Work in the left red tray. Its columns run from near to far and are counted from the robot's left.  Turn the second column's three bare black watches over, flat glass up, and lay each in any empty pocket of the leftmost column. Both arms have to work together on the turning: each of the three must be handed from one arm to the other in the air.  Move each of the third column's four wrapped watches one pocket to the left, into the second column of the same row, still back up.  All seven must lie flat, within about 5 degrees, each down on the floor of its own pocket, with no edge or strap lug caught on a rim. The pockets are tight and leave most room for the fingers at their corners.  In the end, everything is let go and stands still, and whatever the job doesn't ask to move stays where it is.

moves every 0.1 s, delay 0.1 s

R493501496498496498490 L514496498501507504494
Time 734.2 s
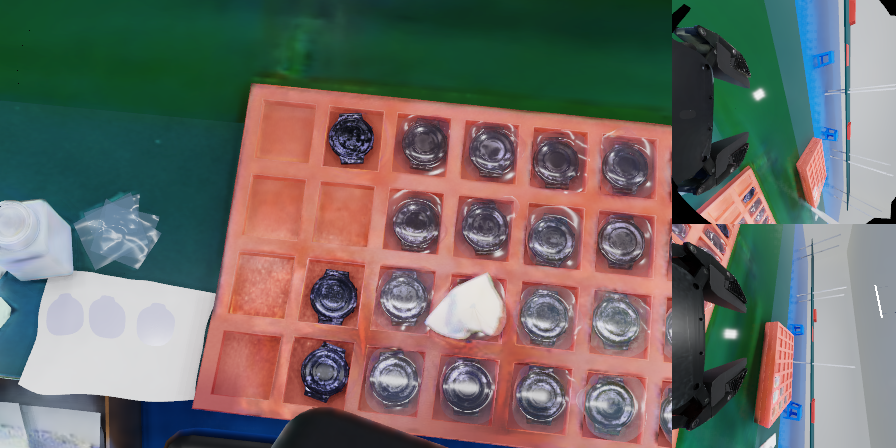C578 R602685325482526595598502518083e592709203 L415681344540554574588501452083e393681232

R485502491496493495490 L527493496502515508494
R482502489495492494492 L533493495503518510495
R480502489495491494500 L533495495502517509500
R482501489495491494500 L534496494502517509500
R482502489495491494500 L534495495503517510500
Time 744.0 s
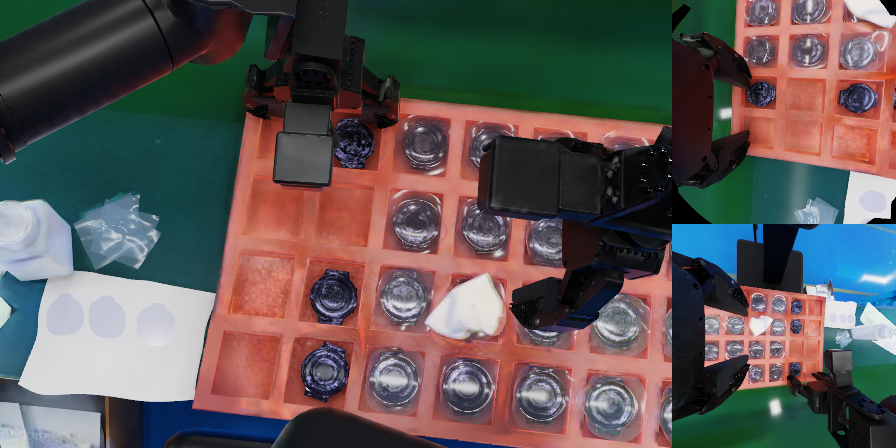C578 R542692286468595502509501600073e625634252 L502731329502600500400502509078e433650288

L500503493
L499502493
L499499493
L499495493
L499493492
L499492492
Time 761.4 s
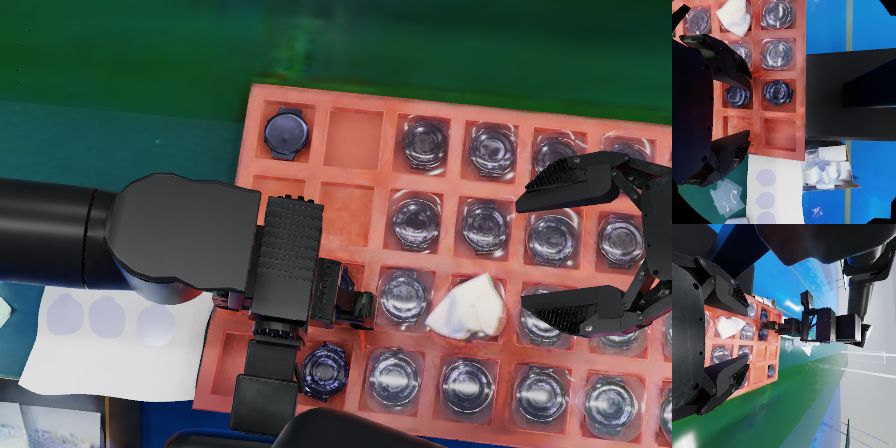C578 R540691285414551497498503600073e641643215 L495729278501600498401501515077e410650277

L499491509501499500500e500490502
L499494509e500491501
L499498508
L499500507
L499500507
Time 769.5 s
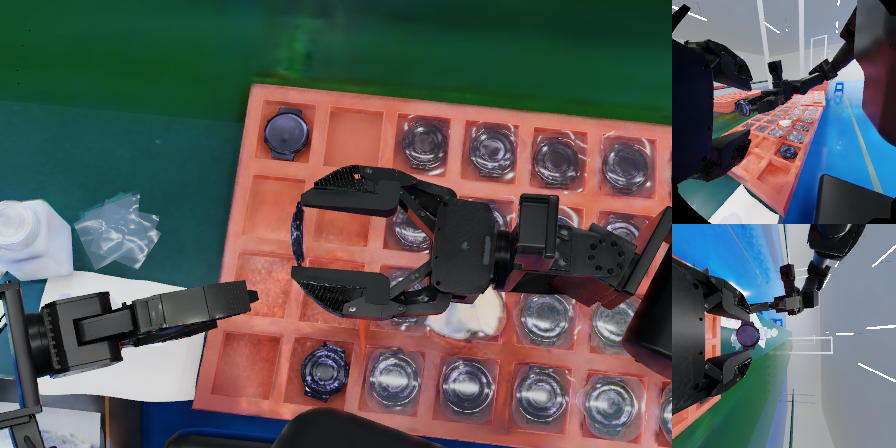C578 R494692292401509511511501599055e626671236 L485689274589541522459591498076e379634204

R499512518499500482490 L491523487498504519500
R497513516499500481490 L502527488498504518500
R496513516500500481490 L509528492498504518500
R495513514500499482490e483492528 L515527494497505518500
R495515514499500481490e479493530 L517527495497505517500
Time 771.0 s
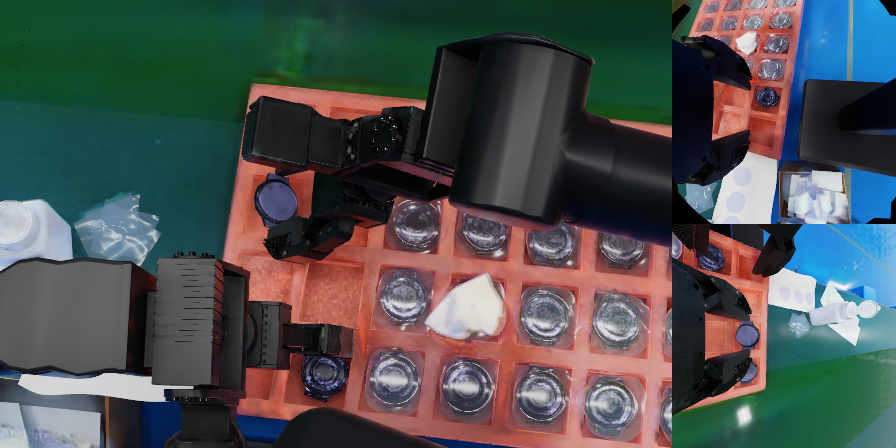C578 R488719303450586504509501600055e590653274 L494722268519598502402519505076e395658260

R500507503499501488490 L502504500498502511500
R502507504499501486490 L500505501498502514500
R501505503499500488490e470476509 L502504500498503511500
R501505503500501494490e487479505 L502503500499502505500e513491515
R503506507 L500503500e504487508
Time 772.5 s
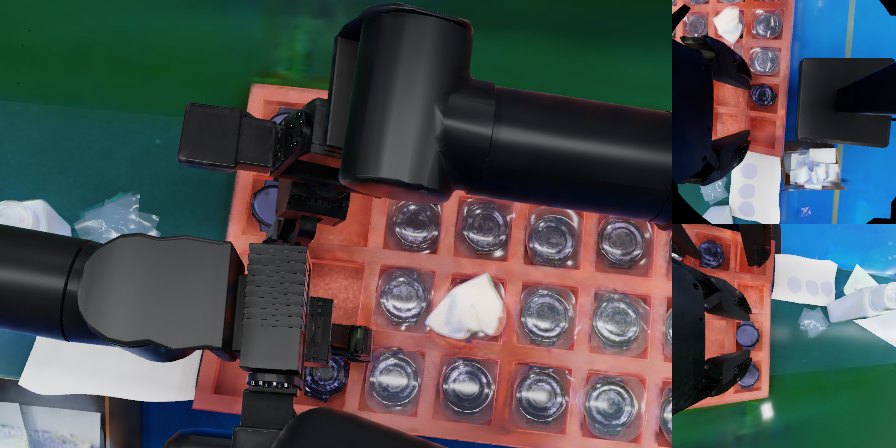C578 R488724304467595502510501599055e576644279 L494725268501600499400501508076e407658273

hold
hold
hold
R500500501500500500519 L498501485500503500500
R500499500500500500519 L496502470500507500500
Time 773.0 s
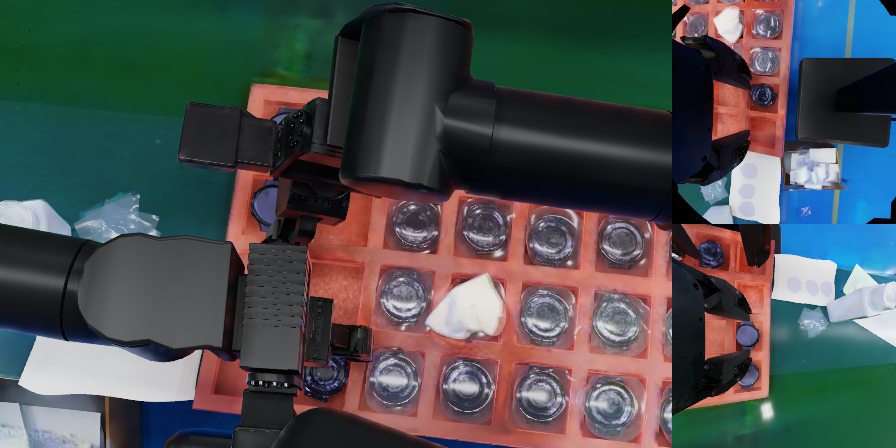C578 R488724304467594502510501599056e577643279 L494725267502600499400502509076e407658273

R500499500500500500516 L494503464500508500500
R504490499500500500508 L498507478500504500500
R508481499e508479499 L502511490e506498505
R519481501501499505500e532482494 L501508497e505493507
R531488504501498509500 L498503500
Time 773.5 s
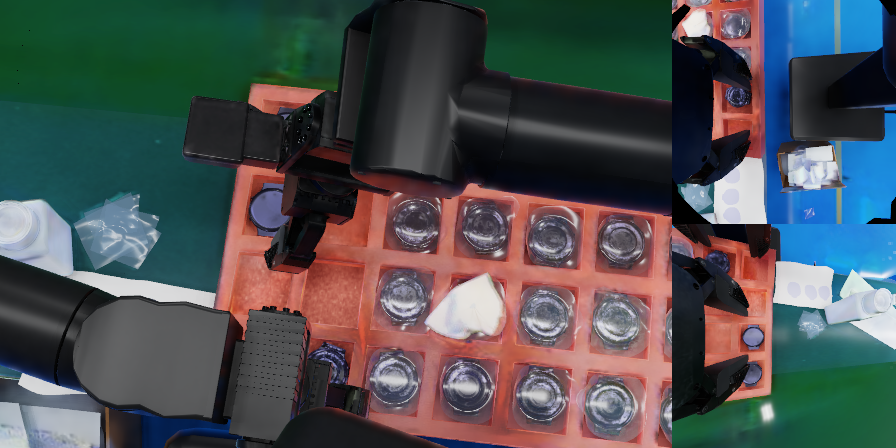C578 R491718304464593503510501600073e583640278 L493728257502600499401502516076e408659273

R527497500500499506500 L499501500
R523496495500498507500 L499502500
R527493494500497510500 L499504500
R526496498500499506500 L499503500e501492504
R523496493499498507500 L498504500e500491503
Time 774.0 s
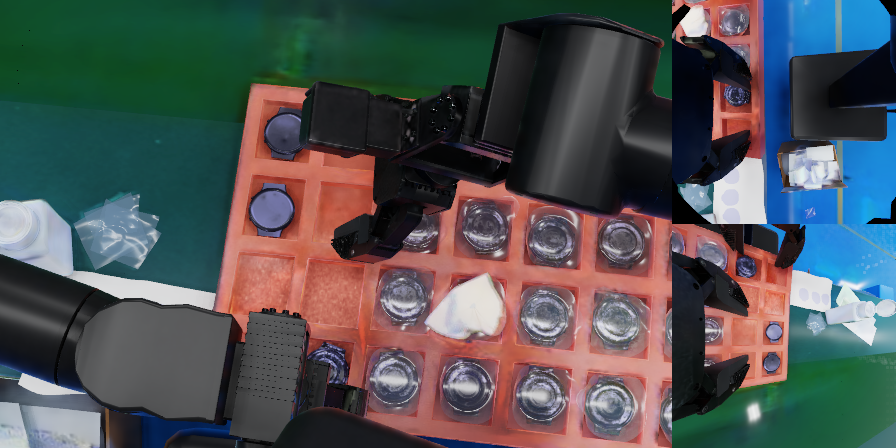C578 R506715304452588502508502600073e606640268 L493729257502600499401502516076e408658273

R528493493500498510500e542511470 L496504500
R526497496500500506500e533510474 L496504500
R520494490499498507500 L496503500
R525489491500497510500 L495503500
R524494495500500507500 L495502500
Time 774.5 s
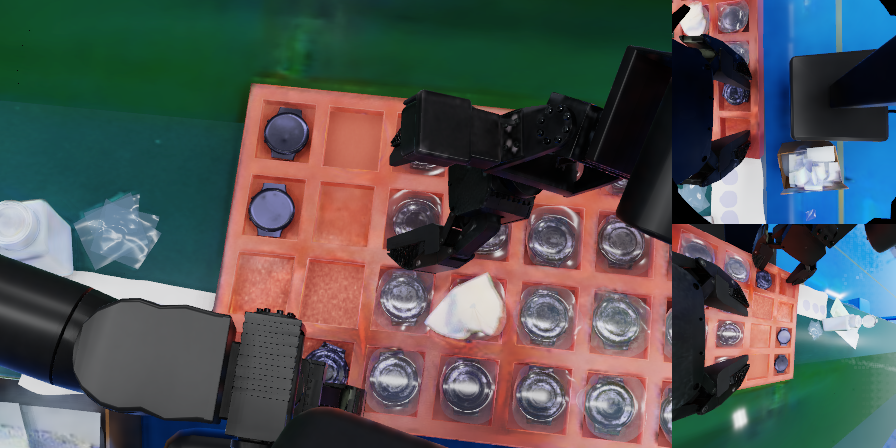C578 R519711302439579501504502600073e622642255 L492730257503600499401503516077e407655273

R521494490499499507500 L495503500
R525489487500498510500 L495503500e499494501
R523493492500500507500 L495503500e500493502
R519492488499499507500 L496502504500507501500
R522486484500497510500 L498502508500513501500
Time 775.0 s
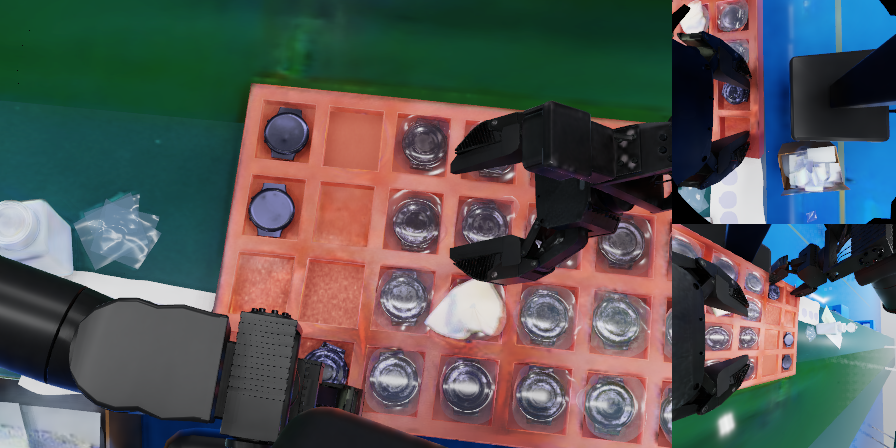C578 R530706297428569499502503600073e633643238 L492730258504600499402504520079e406654273

R520491489500499507500 L498502507500510501500
R514487486499499507500 L497501507501503501500
R514480482500498509500 L497501507501500501507
R513485487500500507500 L497501507
R506485489500499506500 L497500507
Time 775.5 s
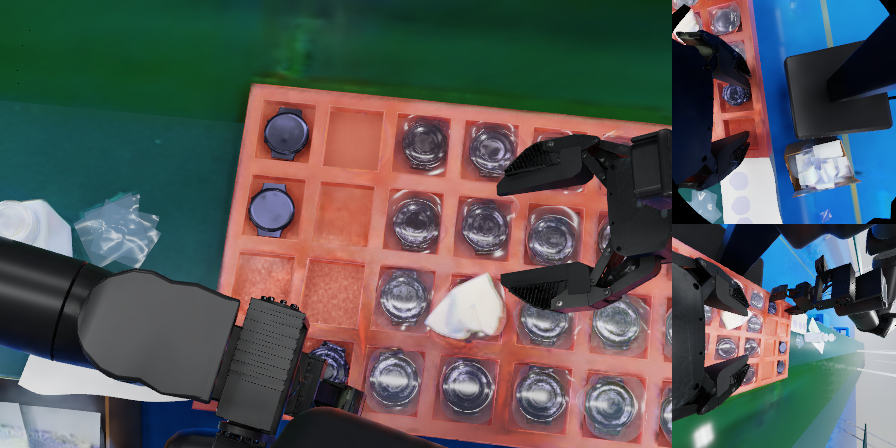C578 R539698290419558499500503600073e639642223 L492731259504600498404505529080e407651274

R502483488500498506500 L497499507
R502484490500499505500 L497499507
R501488492500499504500 L497499507
R501490494500499504500 L497499507
R500495496 L496496507502499502500
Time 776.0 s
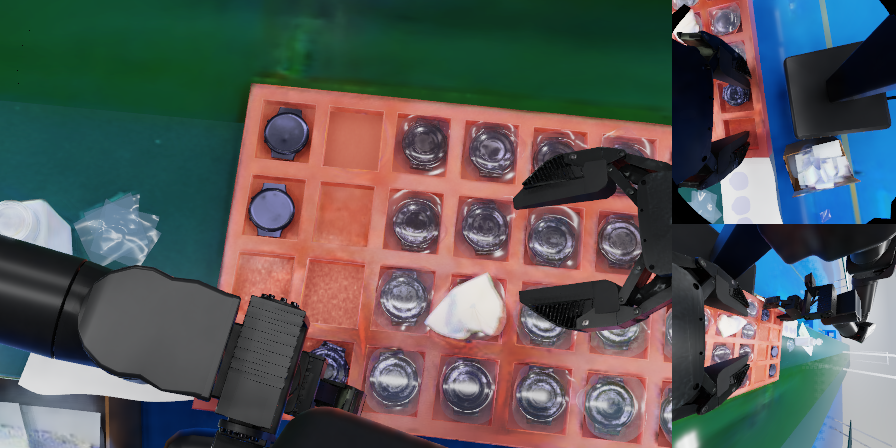C578 R540691286414551497498503600073e640641217 L492730259504600498404505529079e407651274

R500499498 L496493507502499503500
L497493507503499503500
L500493508
L501492508
L501492509
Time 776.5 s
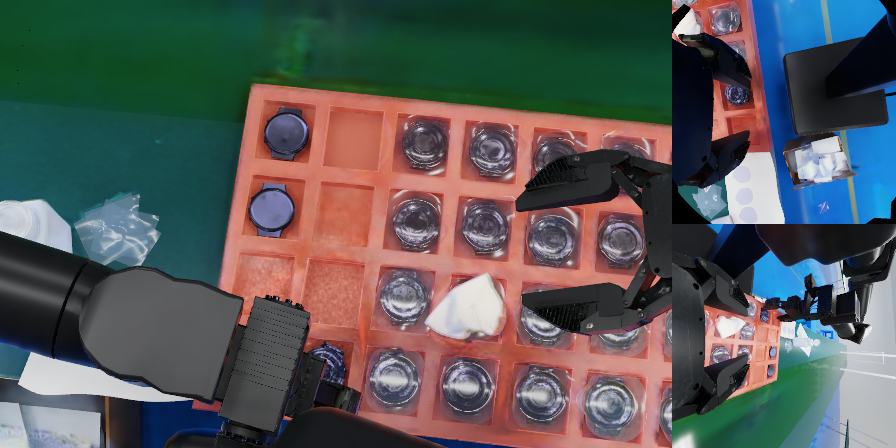C578 R540691285414550497498503600073e641641216 L491727259501600498404501529077e408650275

L501494509
L501497508
L500499508
L500499508
L500499508
L500499508
L500499508
L501499508
L502497508501500497490
L504495508500501495490
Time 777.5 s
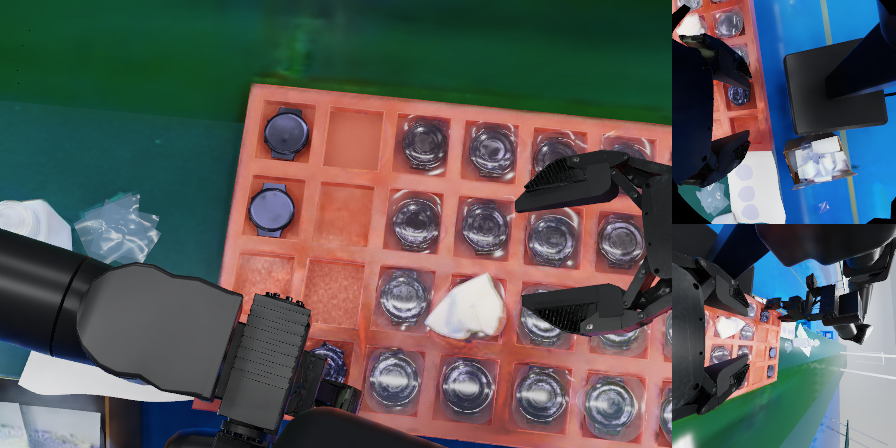C578 R540691285414550497498503600073e641641216 L492726259502600498405503530076e407649275

L504494508500500495486
L505494508501500496486
L505494509501500496486
L505494509501500496486
L504495509501500497486
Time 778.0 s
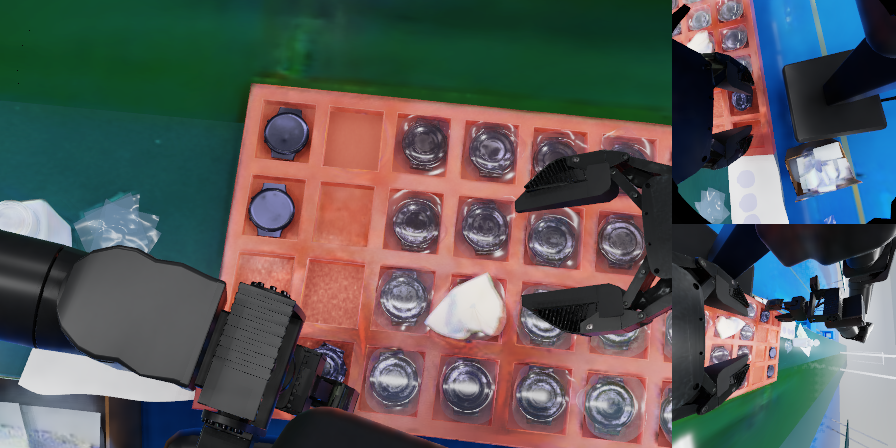C578 R540691285414550497498503600073e641641216 L494724259510599495406512533056e404648273

L504495509501500497486
L504496508501500496486
L504497508501500497486
L504497508501501497486
L505497508501501496486
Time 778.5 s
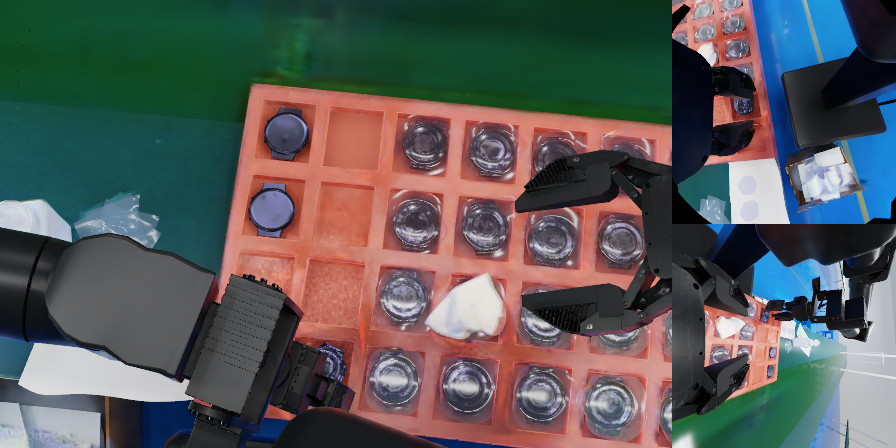C578 R540691285414550497498503600073e641641216 L496722258516598492408518536036e402647271

L504497508501500495486
L504498508500500495486
L502499506500500497486
L500500504501499499486
L500498502501499500487
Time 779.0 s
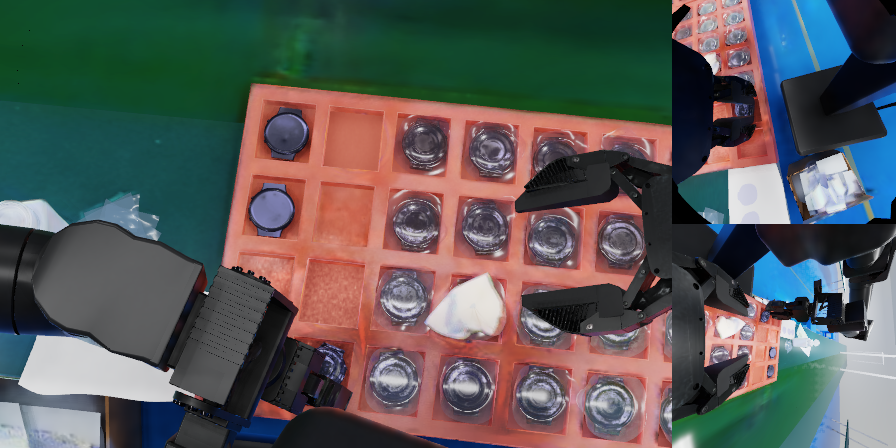C578 R540691285414550497498503600073e641641216 L498721257522597490410525537022e401647270

L501496500501500500493
L500487500503500507493
L499479500506500513493
L502485500505501508490e519497517
L503494500e506503505
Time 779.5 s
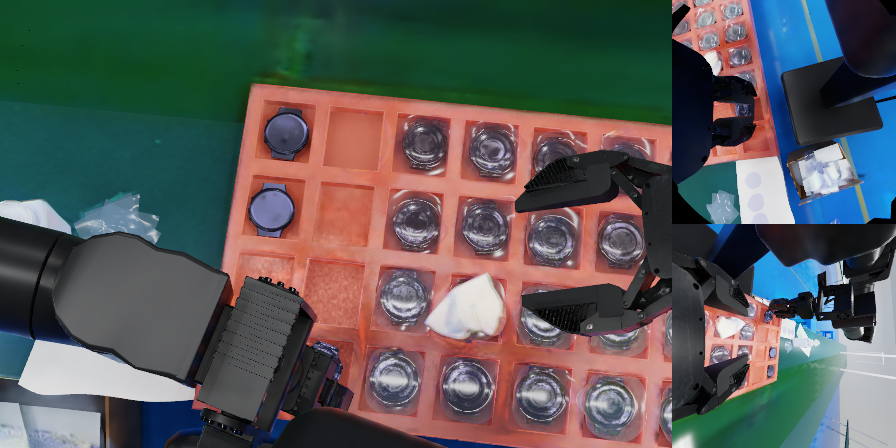C578 R540691285414550497498503600073e641641216 L498715257511599495408512538021e406645275

hold
hold
hold
R486500499500501505500 L500491503500497492490
R473500498501502510500 L499481505500494485490
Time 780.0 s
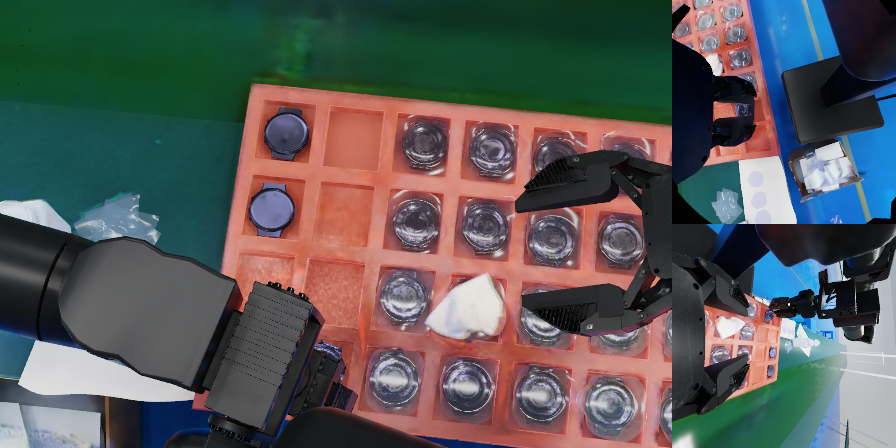C578 R538690286412548498499502600073e640642217 L498714257515599495408516537021e403645271

R467502494500502511500 L496478511500492483490
R467501494500502511500 L495479514500492482490
R466500495500502512500 L494482518501492482490
R467501496500502512500 L493484519501492483490
R467501497500502512500 L492485520500492483490
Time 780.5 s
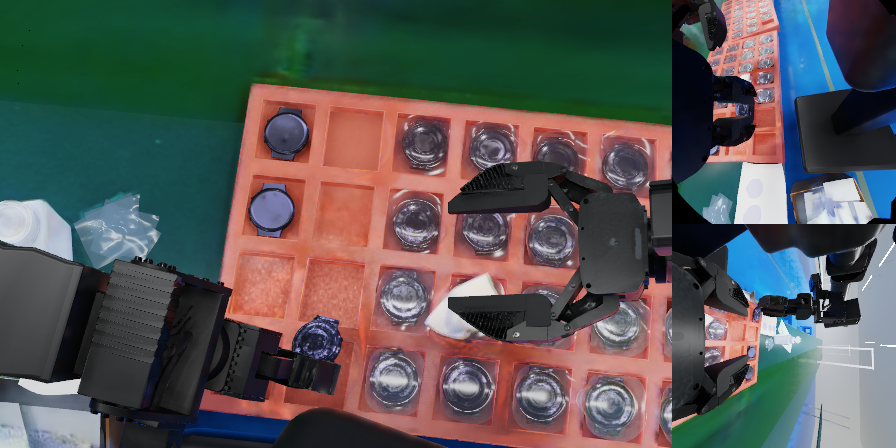C578 R521689284404528503503500600073e639647222 L497704264547588498415546525021e386642249

R468500498500502512500 L492486521500492483490
R468500499499502512500 L492487521500491484490
R469500500500502511500 L493487520500492484490
R481502499500501506500e493519509 L495493512500495491490
R485501499500501506500e492519506 L496493511500495491490
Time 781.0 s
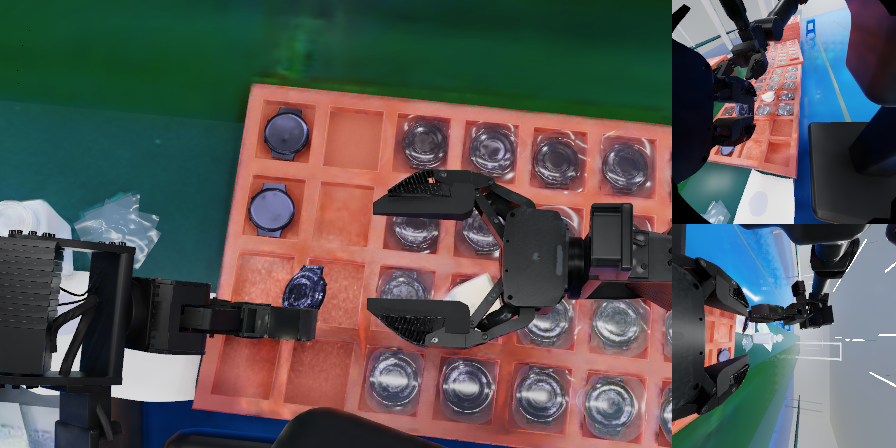C578 R506688284401509506506500600073e635656231 L494697273569572506428568515021e379641230

R482498502500502509500 L499489512500495487490
R484499500500501507500 L496493512500495491490
R488501501500501507500 L498493508499495490490
R489500502500502508500 L501491507499494487490
R490502501500501507500 L499495506499495490490
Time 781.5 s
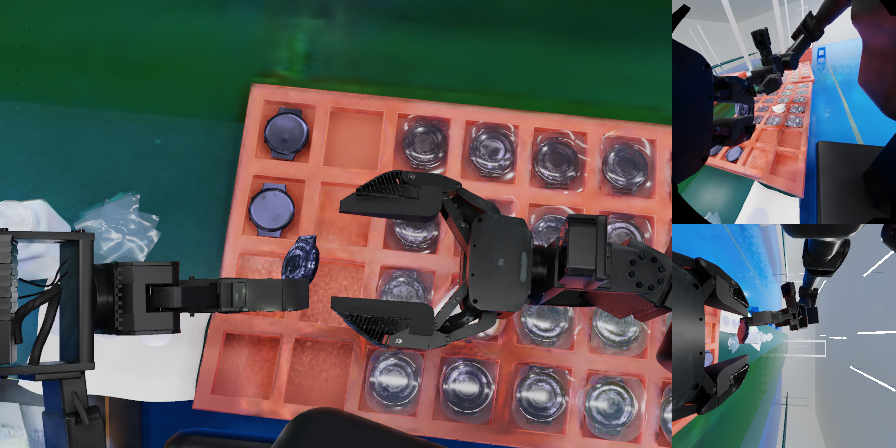C578 R499686285401494509509500600073e630664234 L495691278583555512444582509021e378640222

R492502501500501507500 L500496503500495490490
R493501501500502508500 L501495503500494488490
R494502500500502507500 L501497501499495489490e500494489
R494503500500501503500 L502497500499495487490e500494491
R494502501 L502497499499494485490
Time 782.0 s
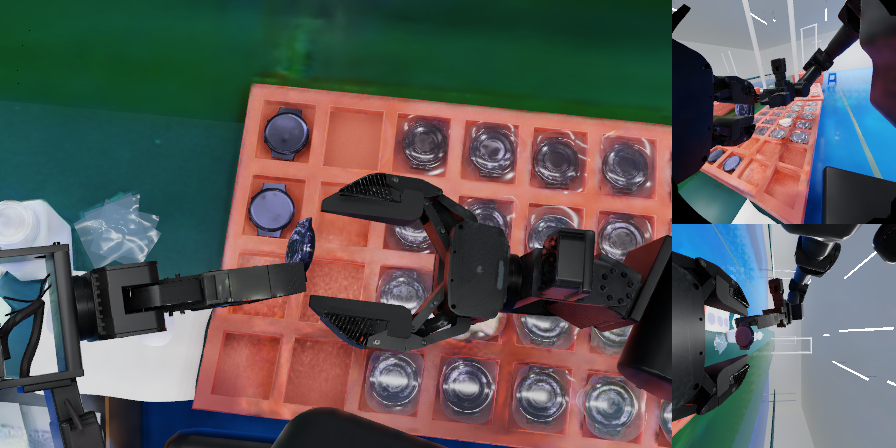C578 R496686285402482511512500599073e626671236 L496687280591535520463593505021e378639215

R495501500 L501498499499493484490
R495501500 L501499499499493483490
R496501500 L500501498498496490490
R498500500 L500504497498499498490
hold
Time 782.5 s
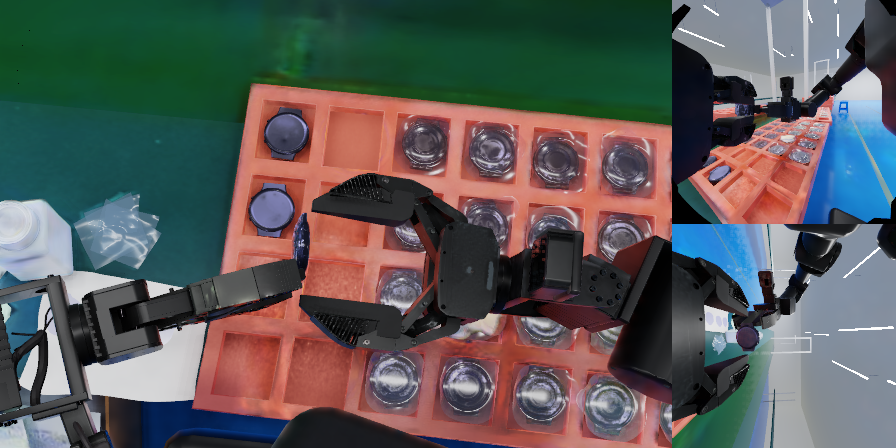C578 R494686285402483512512500599073e626672237 L497686279595516528483598502021e378639213

hold
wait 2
R499501500500500500460
R499500500500500500460
R500500500500500500460
R500500498500499500460
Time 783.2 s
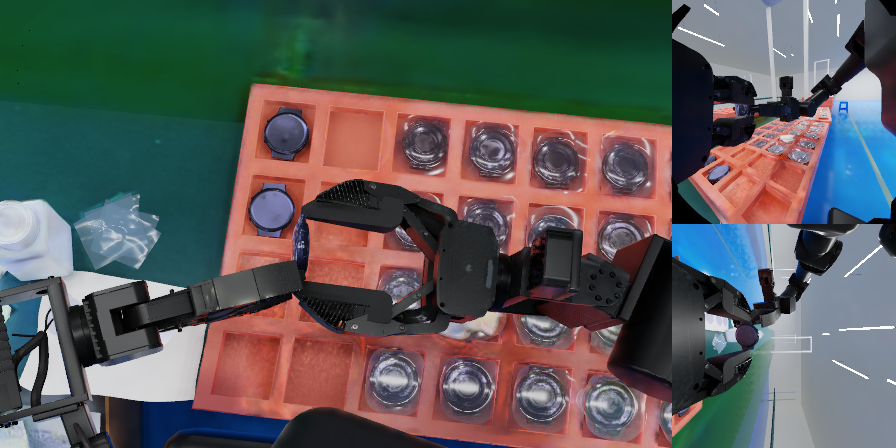C578 R494686286402483512512500599055e625672237 L497686279595516528483598501022e378639213

R500500499500499500460
R500500499500500500460
hold
L498499500500499500540
L497499500500499500540
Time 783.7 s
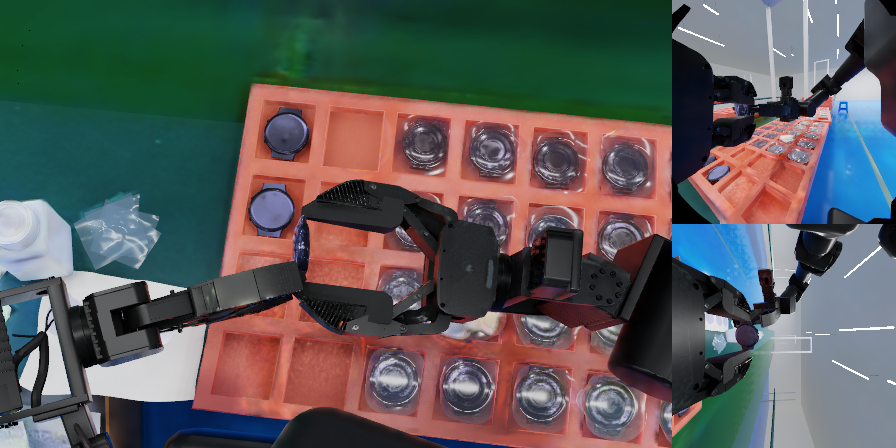C578 R494685286402483512512500599055e626671237 L496686279595516528483598501028e378639212

R499508499499500492490 L484500507499501507540
R498516498498500485490 L473500513498503513530
R500508500500500490490 L478496515500501510519
R499505499500500492490 L490499521500501508510
R498510500499500489490 L494505529499502510500
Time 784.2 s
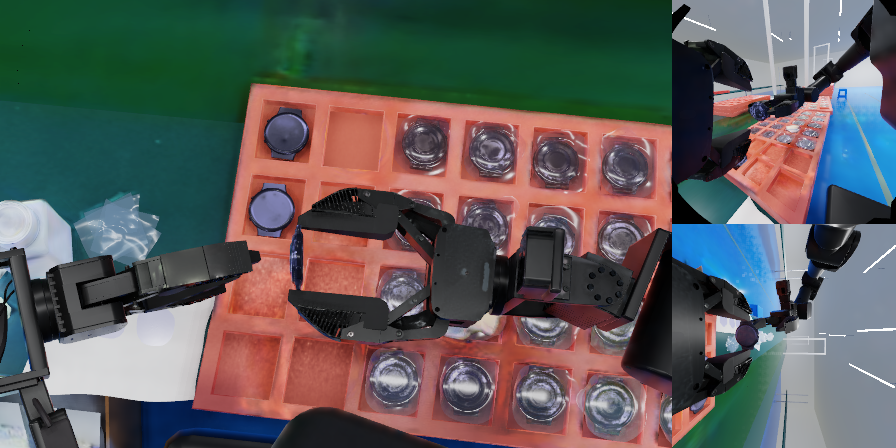C578 R493691284401500511511500599055e628667238 L488687285591532525468595499076e378638213

R497510500499500488490 L494505536500503511500
R498504501500501493490 L497501522500502506500
R499504501500500493490 L503502522500502506500
R498510501499500489490 L506509527499502510500
R497510501499501487490 L508508534499502510500
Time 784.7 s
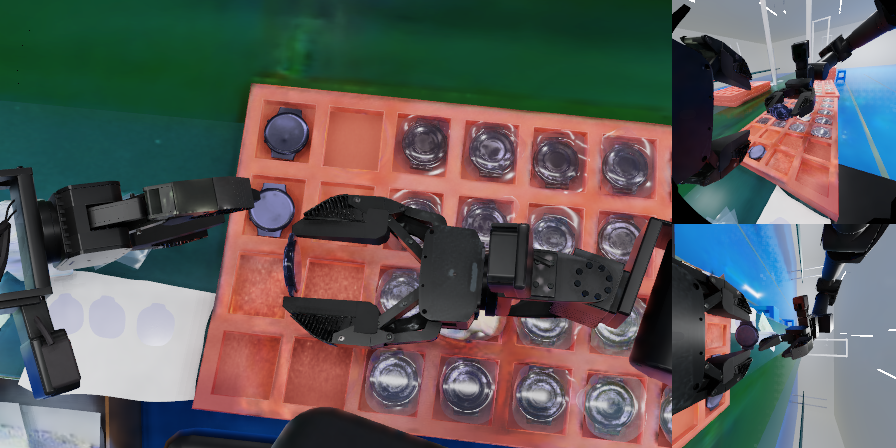C578 R492697284402519511511501599055e629662240 L488691299586547521452588499076e379641227

R497503500500500493490 L505503521499502506500
R496502500500499493490 L509505519499502506500
R496509502499500490490 L513511525499502509500
R495507502500500488490e493496513 L516512530499503511500
R497503501500500493490e495499507 L510506518500502506500
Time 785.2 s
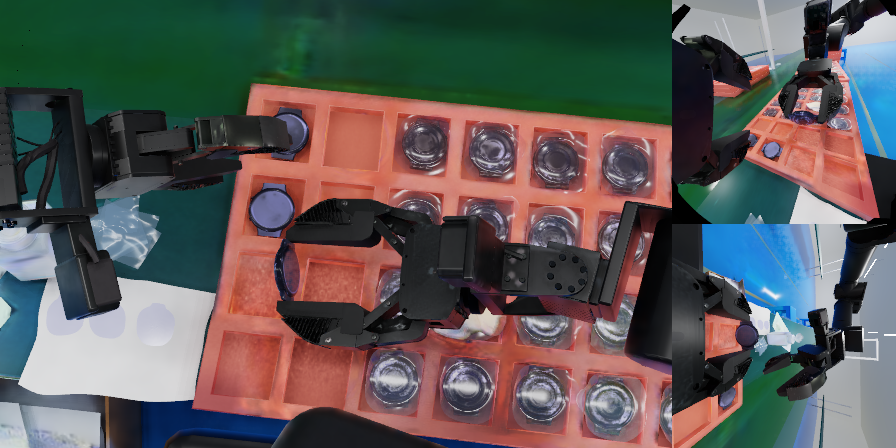C578 R491702283408537509511501599055e627658245 L493697312577561517438578498076e384644245

R496501502501500494490 L514506516500502506500e513510525
R496509502499501490490 L517514520499502510500
R494508501500500488490 L525515522498502510500
R497503502501499493490 L515509513499501506500
R497503503500500493490 L516510510499502506500
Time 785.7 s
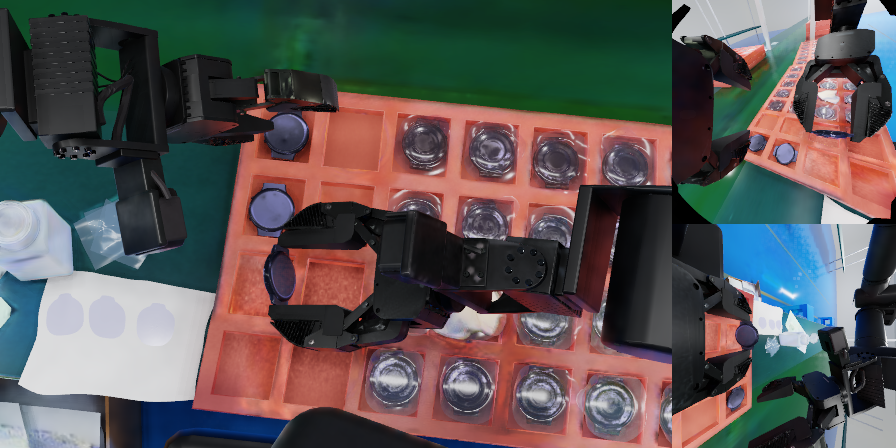C578 R488705283414550508510501599055e622656253 L501702321569571514428570499076e394648262

R497509503499501489490 L520518512498502510500
R495508503500500488490 L528520513498503510500
R497504504501500493490 L517512508499502506500
R497506505501500491490 L517514505499502509500
R497512504499500486490 L520520506498502513500
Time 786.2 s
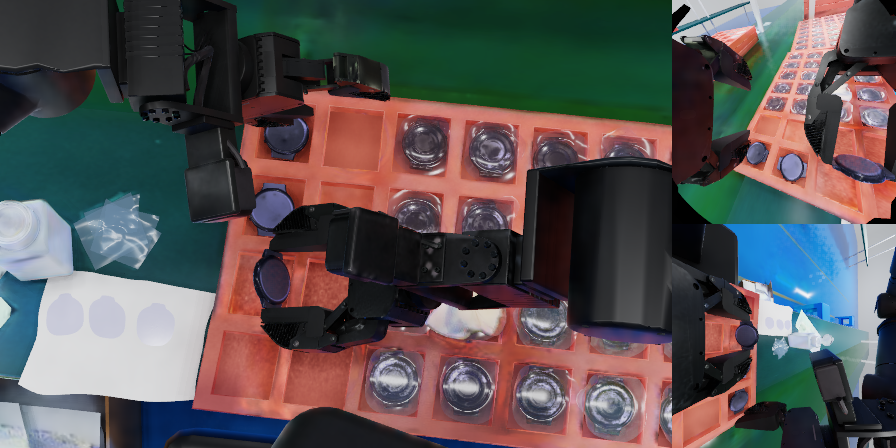C578 R487711283425566507511501599055e613652262 L509711327556582511417556499076e406650274

R495507504500500489490 L521514502498503509500
R497509507500501488490e471496520 L514513502498502511500
R497512505499500485490e465495521 L512515501498502514500
R495506504500500490490 L513510498498503510500
R497507506500501489490 L507509499498503510500
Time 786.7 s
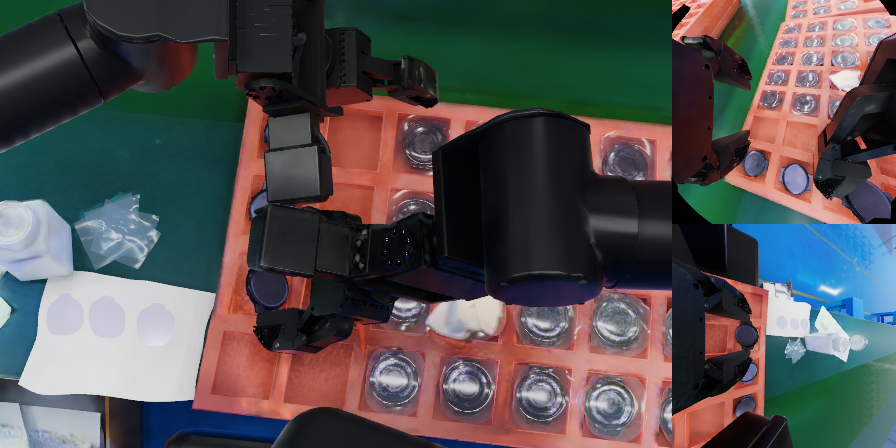C578 R485717283442581505510501600055e598648272 L518718327539592505408539502076e421650283

R499511504499500486490 L505510500498503512500e528502511
R498508505500500489490 L506508499499502510500e525503509
R500507506500501488490 L505506499498502510500
R501507504499500486490 L503506499498503512500
R499505504500500488490 L504505499499503511500
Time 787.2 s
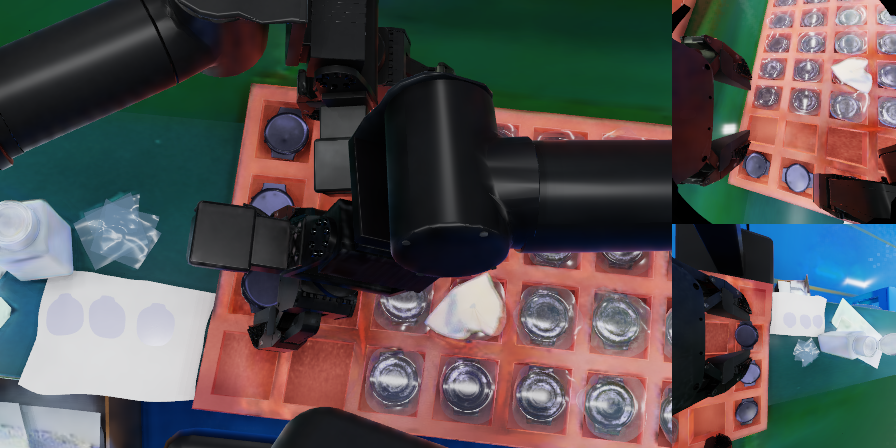C578 R485721282462593501509502600055e583643278 L519722327519598501402519505076e435650288

R501505506501501494490 L502505499498503513500
R500506504 L500506500497503516500
R501505503 L502504500499502509500
R500504501 L501504500
R499502501 L498502501
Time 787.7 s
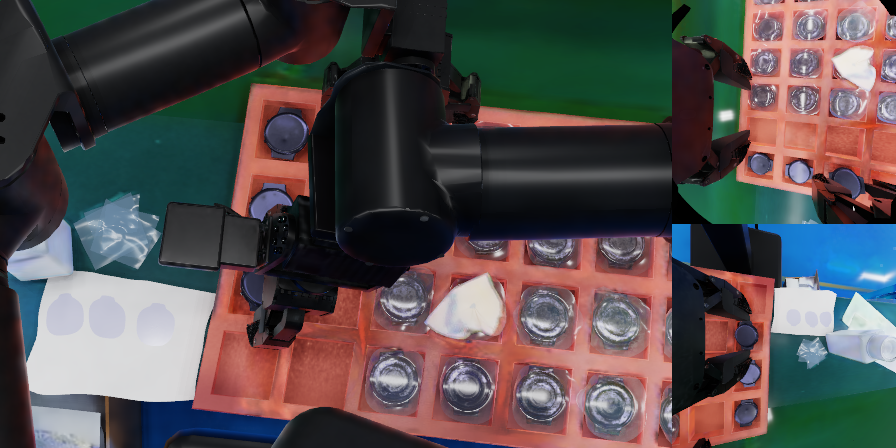C578 R485724284467595502509501600055e577641280 L520725327502600499400502508076e447648291

hold
hold
hold
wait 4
R500500500500500500519 L500507500
R500499500500500500519 L501513500
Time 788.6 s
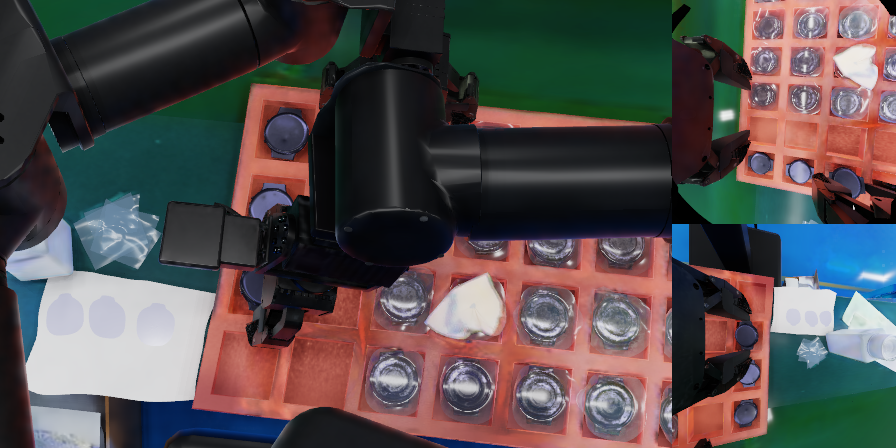C578 R485724284467594502510501600056e577641279 L520726327502600499400502508076e447648291

R504490500500500500517 L501514499
R508480500500500500509 L501510499
R520481499501500502500 L497505498
R530488496501500504500 L493502495
R526494494500500503500 L492502495
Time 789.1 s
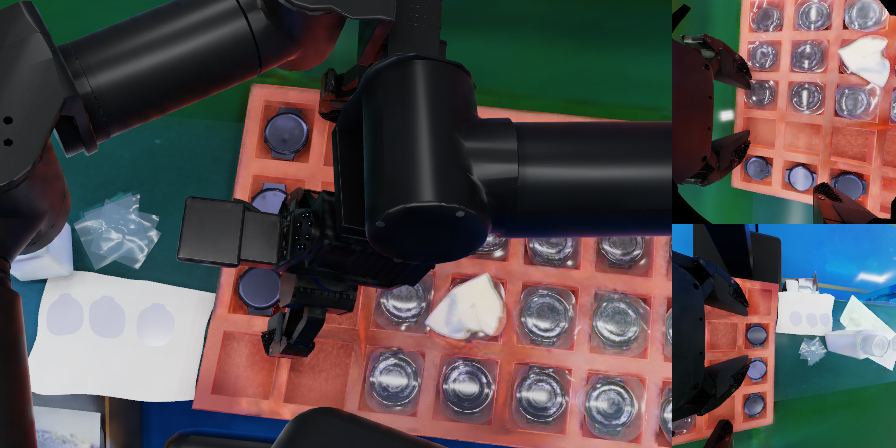C578 R493718283465594503510501599074e585639277 L519729327502600499400502508077e446650290

R524494492500500503500e533497489 L493502495
R530492493500500504500e540497484 L494502495
R535493494501500503500 L494502495
R533492493501499504500 L503500500
R533492492500499504500 L511499504
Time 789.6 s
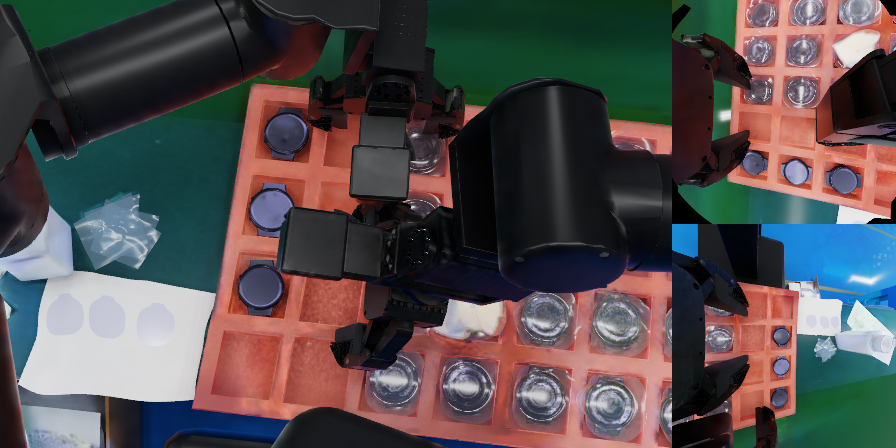C578 R508715280460591503510501600074e605639268 L517729326502600499400502508077e444650290

R532492493500500504500 L516497506
R532492494501500504500 L510498504
R534492494501500504500 L503499502
R532492494500500503500 L500500501
R532492494500500503500 L500501501
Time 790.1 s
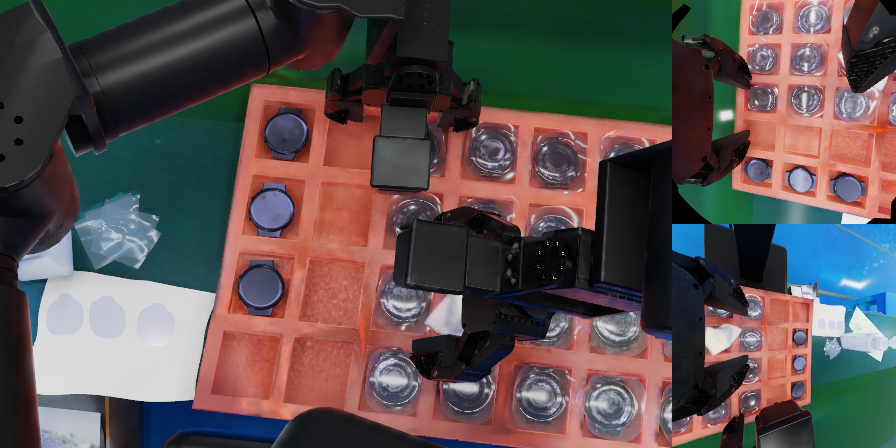C578 R525711277454589503510502599074e625639251 L521729327501600499400502508077e449650291

R533491496501500504500 L501502500
R533492496501500504500 L501503499e501506499
R533492495500500503500 L499504499e500507499
R534492495500500503500 L499503499
R532492497500500503500 L498503500
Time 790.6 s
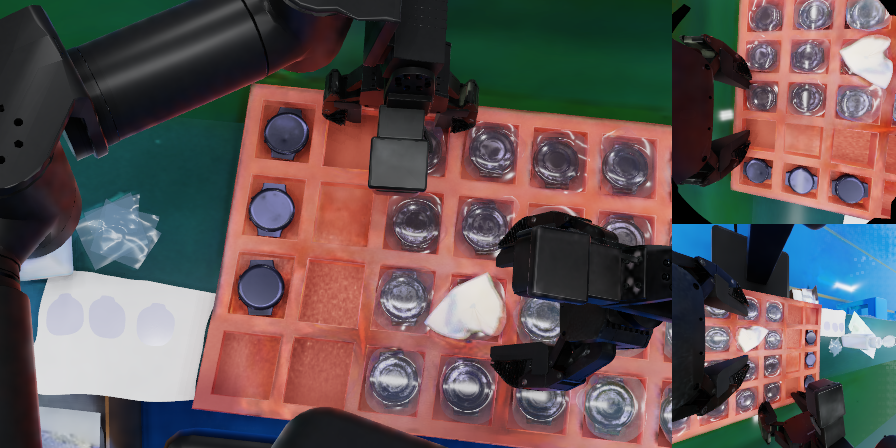C578 R542707276448585505510501600074e638638227 L520731327501600499400501508077e448651290

R532491498500500503500 L498502500
R533489499500501504500 L497502500
R533489500500501504500 L496502500
R532487502500501503500 L497502499
R531484504500501504500 L498502498
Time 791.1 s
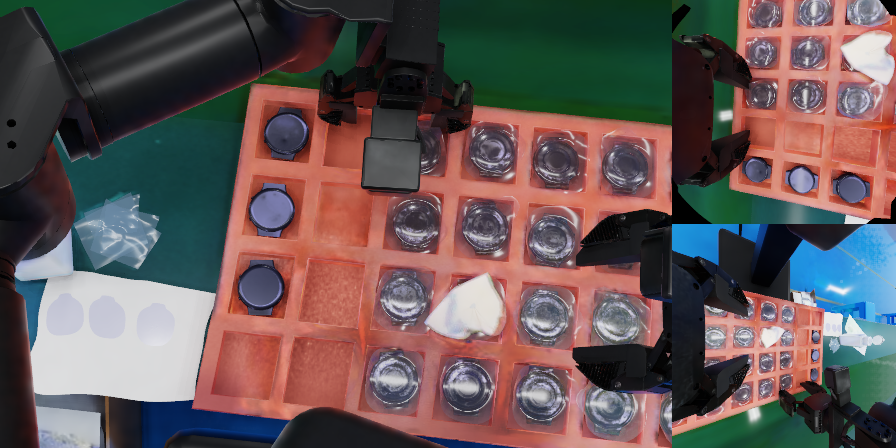C578 R559701275443582504509501600074e641637206 L519731327502600499400502508077e447652290

R530483506501501504500 L499502497
R523481509501501503500 L499502497
R515480510501501503500 L499502496499501501500
R511481509 L499502496
R509486507501501502500 L499503496500502501500
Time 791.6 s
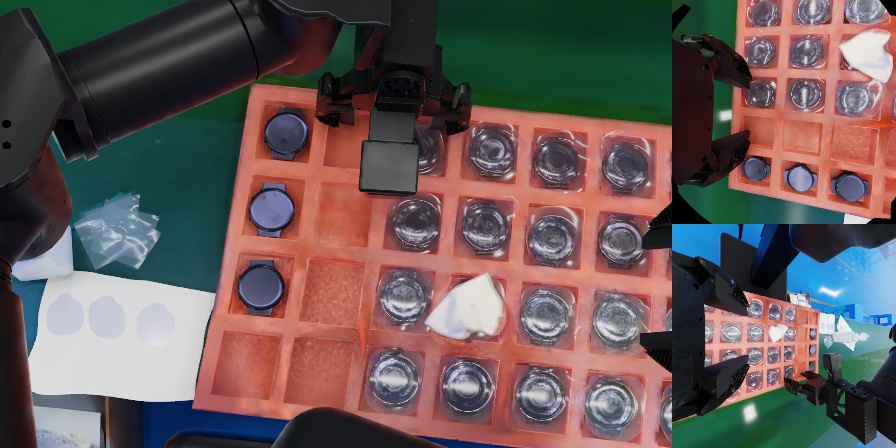C578 R569692278438578505510501600074e641637198 L519731327502600499400502508077e447652290

R505492504 L500503494
R502497501e500495500 L501503493499502500500
Re500495500 L501502493
L500501493
L500498494
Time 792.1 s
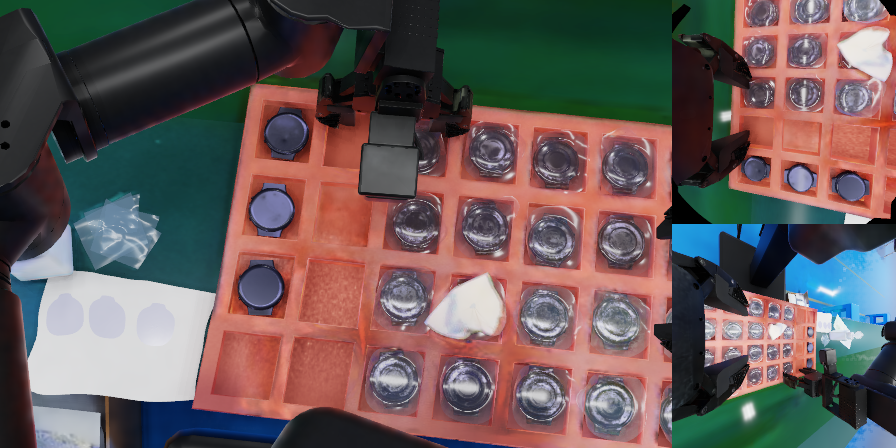C578 R570691279437577506510501600074e641636197 L519731326502600500400502509078e446652290

L500495494
L501495494
L501495493
L500494493
L500494493
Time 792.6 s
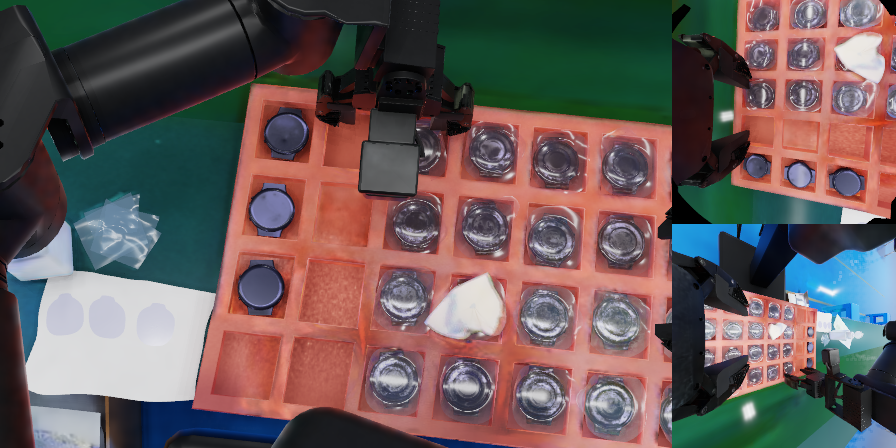C578 R570690279437577506510501599074e641636197 L519728326502600500400502509078e446651290

L500497494
L500500494
L500501495
L500501495
L500501495
L500501495
L500501495
L500501495
L500501495
L502499495498501499493
L504497495498502496493
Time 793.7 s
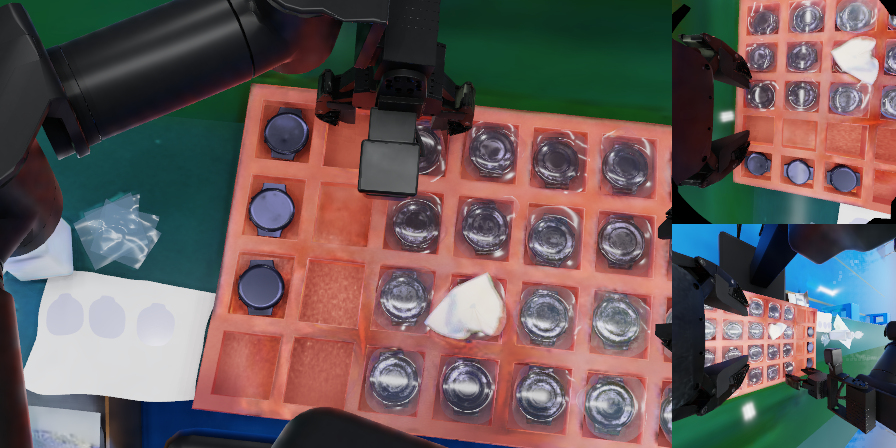C578 R570690279437577506510501599074e641636197 L519726325502600499400502510077e445650290

L505496495499503496486
L505496495499503497486
L505496495499503497486
L505497495499503497486
L504498494499503497486
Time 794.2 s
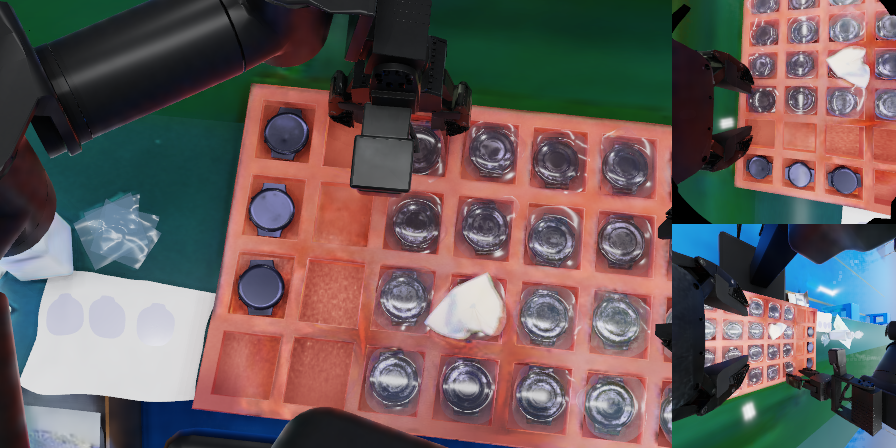C578 R570690279437577506510501599074e641636197 L522724325509600499401509513059e444650290

L504498494498503497486
L504499495498503497486
L505500495499503498486
L505500495499503498486
L505500495498503497486
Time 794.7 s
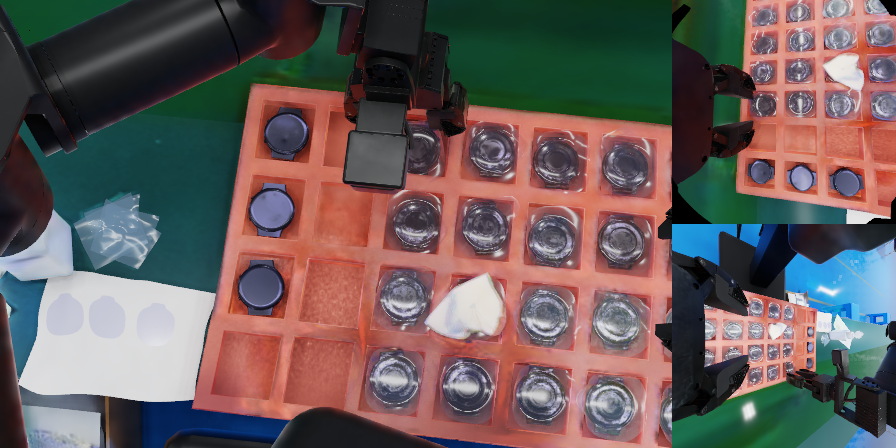C578 R570690279437577506510501599074e641636197 L524722325514599498402514516039e443650290

L505500494498503496486
L504501494498502495486
L503501496499502497486
L501501498500501499486
L500499500500501500487
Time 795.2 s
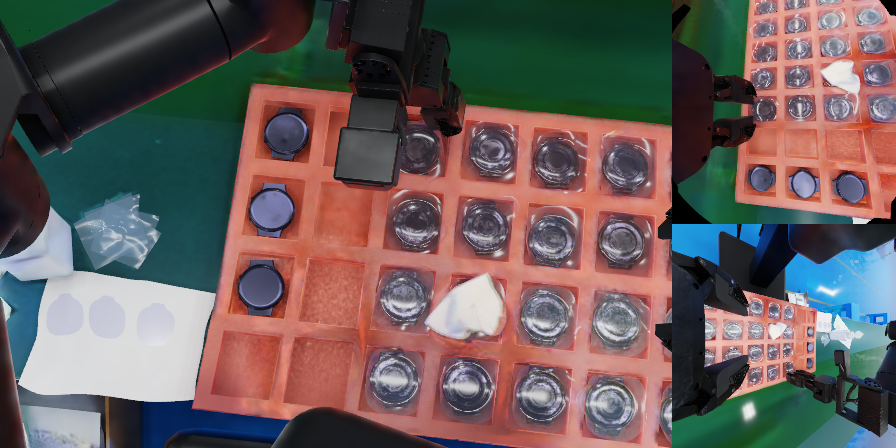C578 R570690279437577506510501599074e641636197 L526721325520598496404521518022e444649290

L501497502500500500487
L500490502501500508493
L500482502502500514493
L486483504498499512493
L473489505494497507490
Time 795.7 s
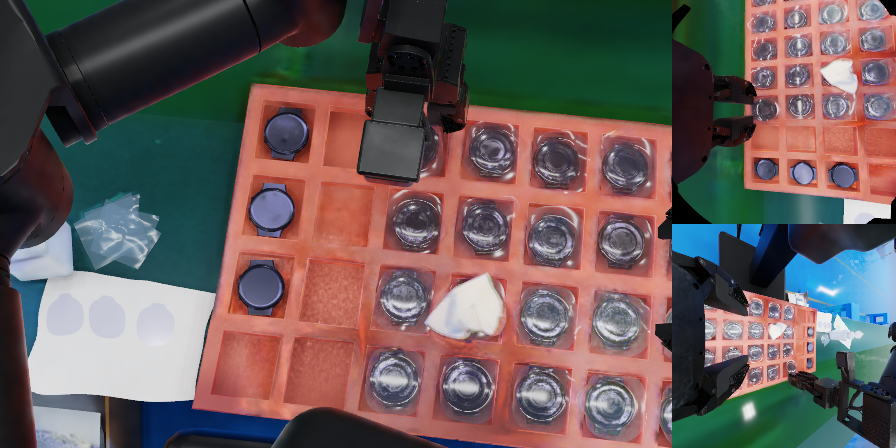C578 R570690279437577506510501599074e641636197 L524716325507600495402507518022e448647291

L475495506495497504490
L479501505496498502490
L479505503495498503490
L478507503495497503490
L484506502496498502490e500495500
